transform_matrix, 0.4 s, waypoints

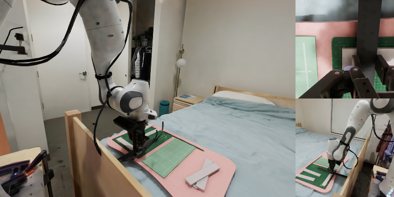R 507 32 44, 0 0 -100, -12 99 0, 26. Camera 156 -421 458, 64 72 -26, 76 -65 7
matrix: -0.992 -0.125 0.004 0.507 -0.125 0.992 -0.003 0.032 -0.004 -0.003 -1.000 0.044; gripper: 0.026

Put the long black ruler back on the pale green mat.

matrix: -0.993 -0.120 -0.002 0.563 -0.120 0.993 -0.001 -0.018 0.002 -0.001 -1.000 0.089; gripper: 0.000
